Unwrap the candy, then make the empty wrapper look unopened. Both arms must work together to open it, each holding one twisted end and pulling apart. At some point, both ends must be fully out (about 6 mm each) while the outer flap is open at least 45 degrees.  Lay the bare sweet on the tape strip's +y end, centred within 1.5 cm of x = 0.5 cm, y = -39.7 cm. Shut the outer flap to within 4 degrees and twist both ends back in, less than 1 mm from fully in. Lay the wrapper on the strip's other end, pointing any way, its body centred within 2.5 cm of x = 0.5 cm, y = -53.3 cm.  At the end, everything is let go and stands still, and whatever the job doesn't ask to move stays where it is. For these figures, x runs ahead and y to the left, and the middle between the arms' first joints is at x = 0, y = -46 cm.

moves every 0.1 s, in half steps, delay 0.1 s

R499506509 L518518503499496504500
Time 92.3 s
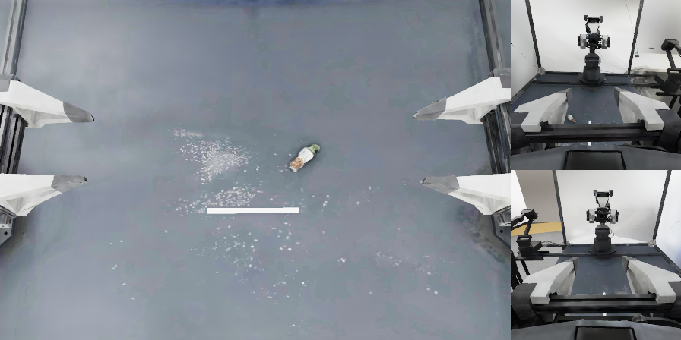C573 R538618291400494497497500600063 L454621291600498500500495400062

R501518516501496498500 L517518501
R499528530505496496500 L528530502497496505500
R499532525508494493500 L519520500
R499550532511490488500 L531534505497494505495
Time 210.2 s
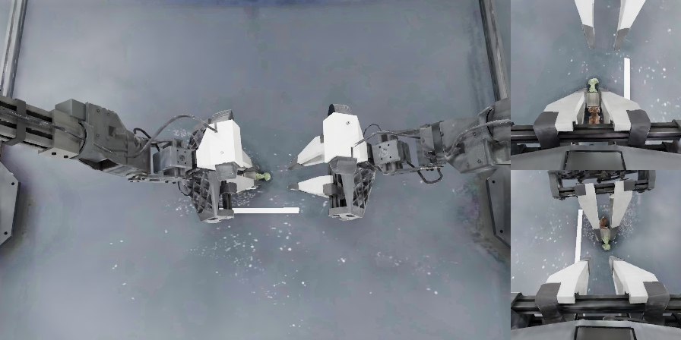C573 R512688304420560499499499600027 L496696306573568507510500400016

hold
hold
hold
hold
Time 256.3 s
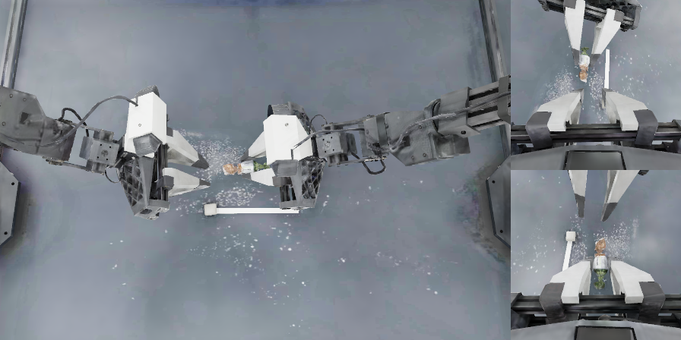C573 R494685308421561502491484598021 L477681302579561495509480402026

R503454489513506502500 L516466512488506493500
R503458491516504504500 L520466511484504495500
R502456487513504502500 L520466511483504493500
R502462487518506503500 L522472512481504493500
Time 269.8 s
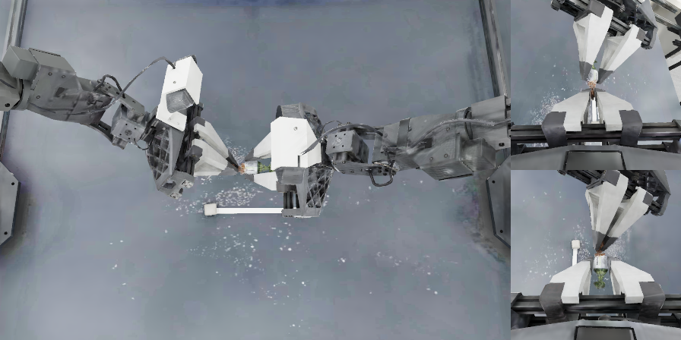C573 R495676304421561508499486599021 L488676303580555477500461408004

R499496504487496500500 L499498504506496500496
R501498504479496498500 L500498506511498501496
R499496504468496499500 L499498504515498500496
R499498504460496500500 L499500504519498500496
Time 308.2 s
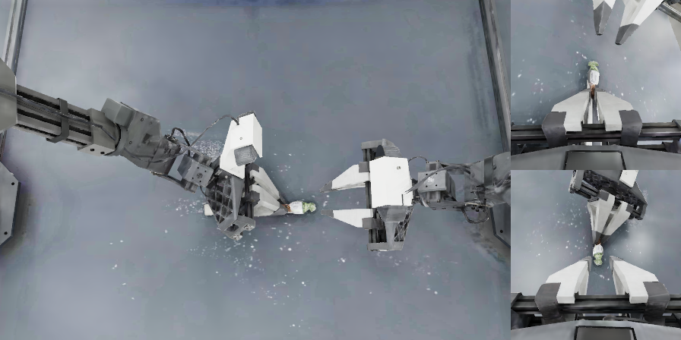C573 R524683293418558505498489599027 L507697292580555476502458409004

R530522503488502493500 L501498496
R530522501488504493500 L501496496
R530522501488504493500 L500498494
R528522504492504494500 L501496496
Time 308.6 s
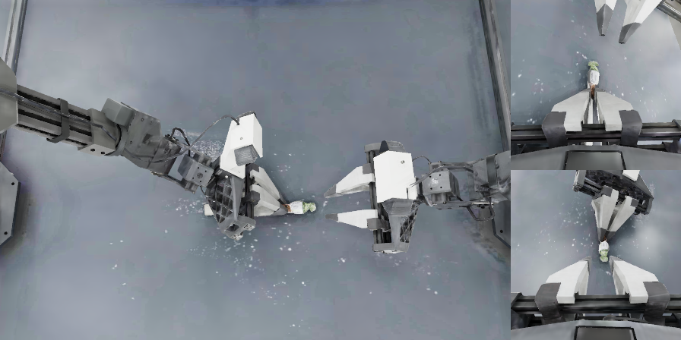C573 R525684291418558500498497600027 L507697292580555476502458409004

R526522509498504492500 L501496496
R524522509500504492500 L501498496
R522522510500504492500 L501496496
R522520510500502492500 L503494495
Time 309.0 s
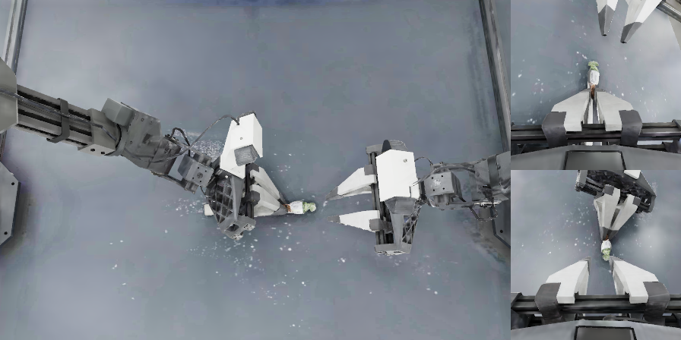C573 R526684291418557499497499600027 L507697292580555476502458409004

R524520509500504492500 L500496494
R522520512500504492500 L501496496
R522518510500504492500 L501496496
R522518510500504492500 L501496496
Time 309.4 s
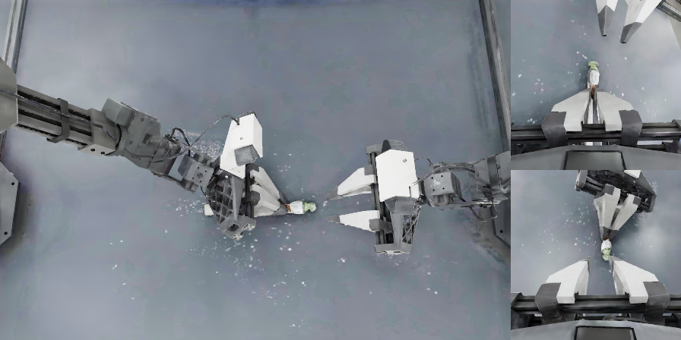C573 R526684291418557498497499600027 L507697292580555476502458409004

R522518510500504494500 L500496494
R522518510500504494500 L502496493
R522518510500504494500 L500496494
R522520510500504492500 L501496496
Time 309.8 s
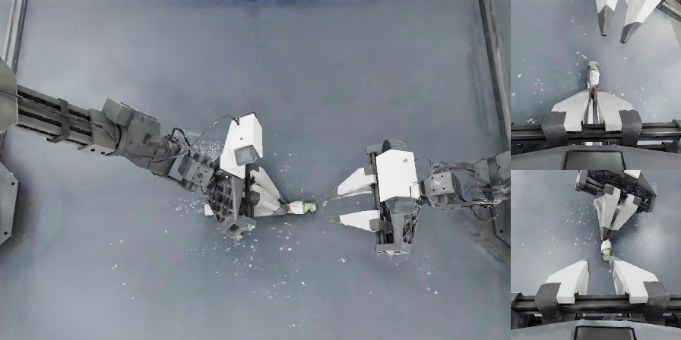C573 R526684291418557498497499600027 L507697292580555476502458409004

R522520510500504492500 L501496496
R524520509500504492500 L499496498
R522520510500504492500 L501496496499500498514
R522520510500504492500 L501496496499500498512
R522520510500504492500 L501496496499500498509
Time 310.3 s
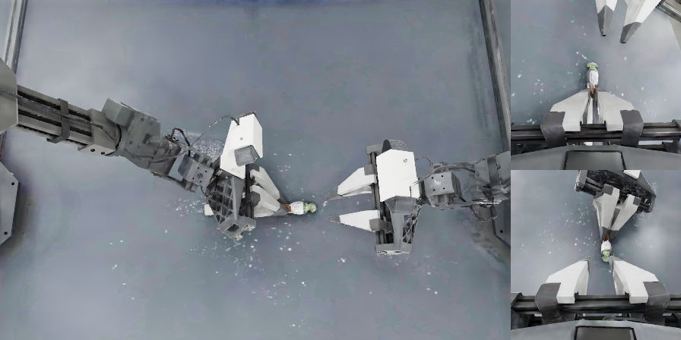C573 R526684291418557498497499600027 L507696292580555477502459409010

R522520510500504492500 L499498496
R522520510500504492500 L499498496
R524520509500504492500 L496500495
R522520510500504492500 L494492495509502501500
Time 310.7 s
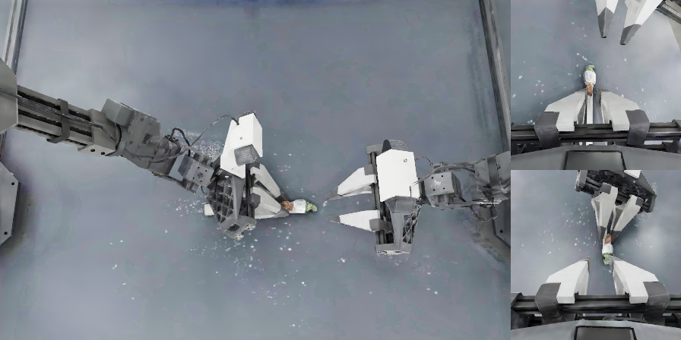C573 R526684291418557498497499600027 L507696293581554477502459409015

R522520510500504492500 L488488495517502501500
R524520509500504492500 L477472494530502501506
R522520510500504492500 L467458495535500500506
R522520510500504492500 L460448493537498499507
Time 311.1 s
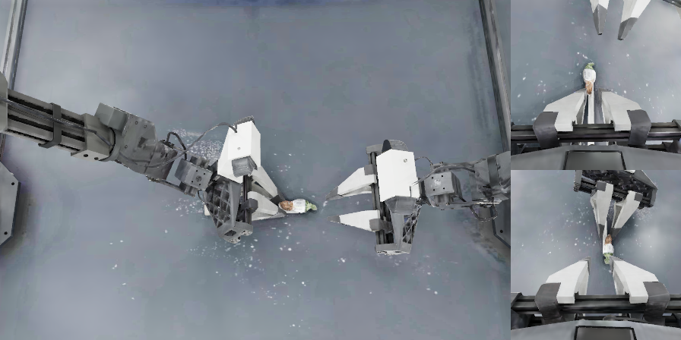C573 R526684291418557498497499600027 L505694293580558485500475403020

R524520509500504492500 L456444493537498499500
R524520509500504492500 L456448494532496501500
R522520510500504492500 L461454495523496501500
R524520509500504492500 L472470498511496501500
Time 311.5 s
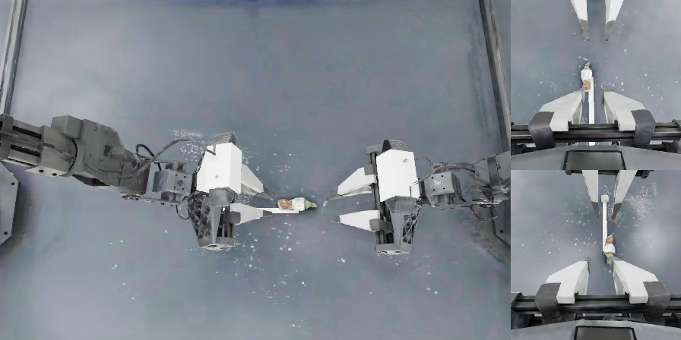C573 R526684291418557498497499600027 L499686292580560499499499400023

R522520510500504492500 L483486499
R522520510500504492500 L489494499
R522518510500504492500 L491496499
R522520510500504492500 L491496497
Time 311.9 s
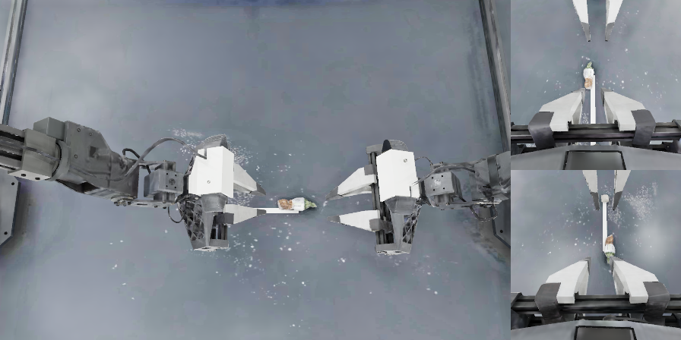C573 R526684291418557498497499600027 L498685292580560501501500400023

R524520509500504492500 L493494498
R522520510500504492500 L493494498
R524520509500504492500 L494494495
R522520510500504492500 L493494498
R522520510500504492500 L493494498
R522520510500504492500 L493494498
R522518510500504492500 L493496498
R522518510500504492500 L494494495
R519516509500504494500 L493494496
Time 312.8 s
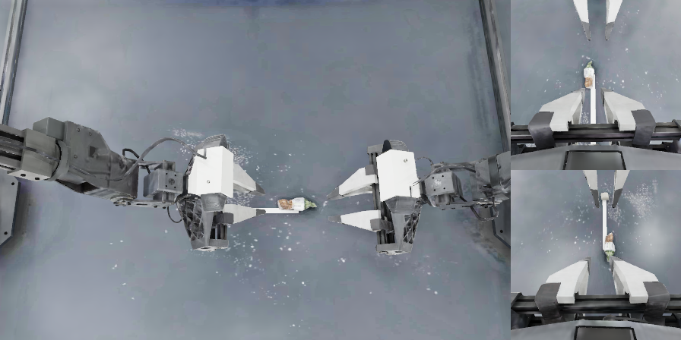C573 R527685291419558499498499600027 L498685293580560501501500400023

R517514509 L494494495
R514512506 L495494497
R514512506 L493496498
R514512506 L493494498
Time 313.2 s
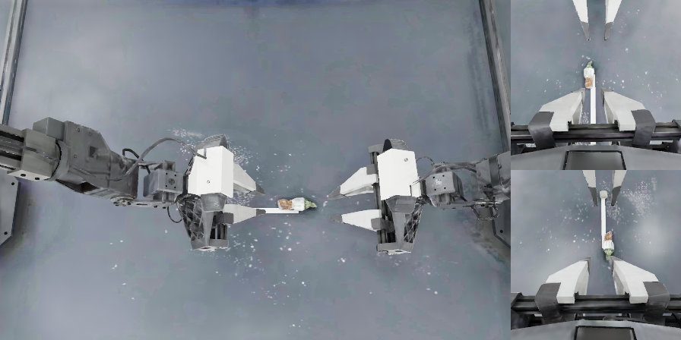C573 R527685291419558499498499600027 L498685293580560501501500400023

R514512506 L494494495
R514512506 L493496498
R514512506 L493494498
R514512506 L493494498
R514512506 L495494497
R514512506 L494494495
R514512506 L495494497
R514512506 L493496498
R514512506 L494494495
R514512506 L494494495
R514512504 L495494497
R514512506 L493496498
R514512506 L493496498
R514512506 L493494498
R514512506 L493496498
R514512506 L493496498
R514512506 L493494498
R514512506 L494496495
R514512506 L498496499
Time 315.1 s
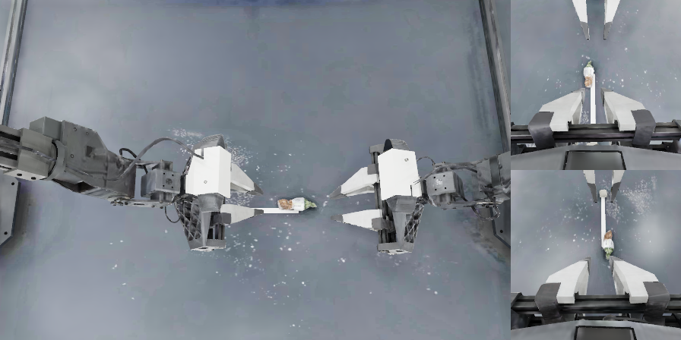C573 R527685292419559499499499600027 L497684292580560501501500400023

done
